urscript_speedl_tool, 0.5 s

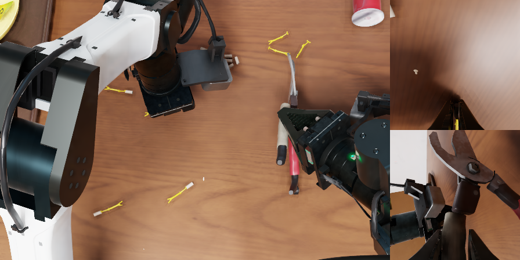R 51 781 316, -62 36 70, 20 93 -31, 20. L -124 855 380, 0 100 -2, 28 -2 -96, 4. Camera 868, -9 93 36, 99 10 0

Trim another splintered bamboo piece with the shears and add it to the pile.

speedl(in_tool([0.000, 0.000, 0.000, 0.00, 0.00, 0.00]), a=5) # right
rq_move(255) # right
speedl(in_tool([-0.001, -0.001, -0.088, 0.00, 0.01, 0.00]), a=5) # left
rq_move(251) # left
